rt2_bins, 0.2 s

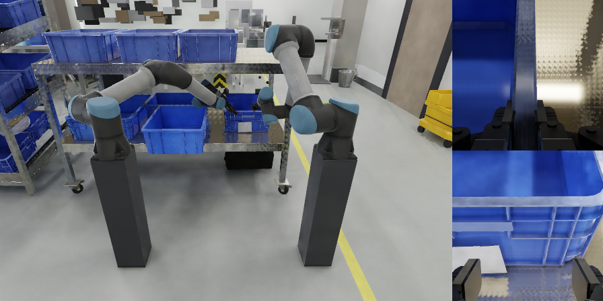R 615 -229 211, 81 0 -59, -1 -100 0, 60. L 741 -76 151, 1 -74 -68, -100 0 -1, 10. Camera -1045 -3 758, 89 -1 -45, -1 -100 0

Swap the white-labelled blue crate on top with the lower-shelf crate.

0 128 129 128 128 128 128 76 130 128 127 128 128 128 255
